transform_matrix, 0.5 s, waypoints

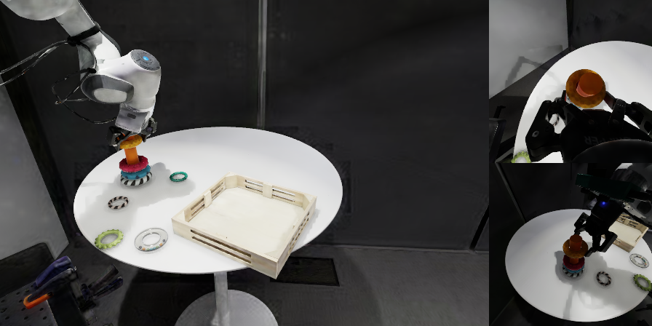R 500 386 142, -2 57 -82, 100 3 -1, 87. Camera 184 -484 528, 61 64 -48, 72 -69 -1
matrix: -0.018 1.000 -0.024 0.500 0.821 0.029 0.571 0.386 0.571 -0.010 -0.821 0.142; gripper: 0.087

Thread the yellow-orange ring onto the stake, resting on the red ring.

matrix: -0.022 1.000 -0.019 0.503 0.821 0.029 0.571 0.388 0.571 -0.004 -0.821 0.089; gripper: 0.047
